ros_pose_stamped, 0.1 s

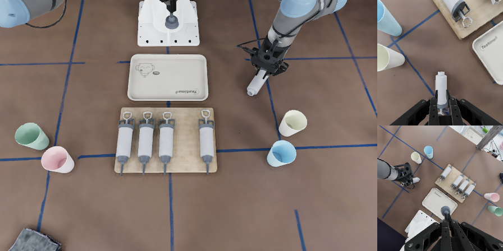R 368 16 404, 0 0 -100, 56 -83 0, 6. L 345 337 93, 0 0 -100, -61 -79 0, 25. Camera 861 11 809, -41 6 -91, 6 100 4
right_pose: {position: {x: 0.3677, y: 0.0163, z: 0.4036}, orientation: {x: 0.956, y: 0.294, z: 0.002, w: 0.001}}
right_gripper: {position: 0.0056}
left_pose: {position: {x: 0.3448, y: 0.3369, z: 0.0931}, orientation: {x: -0.947, y: 0.322, z: 0.002, w: 0.001}}
left_gripper: {position: 0.0254}

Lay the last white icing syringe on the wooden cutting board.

right_pose: {position: {x: 0.3677, y: 0.0162, z: 0.4036}, orientation: {x: 0.956, y: 0.295, z: 0.002, w: 0.001}}
right_gripper: {position: 0.0000}
left_pose: {position: {x: 0.3444, y: 0.3367, z: 0.0829}, orientation: {x: -0.947, y: 0.322, z: -0.001, w: 0.004}}
left_gripper: {position: 0.0625}
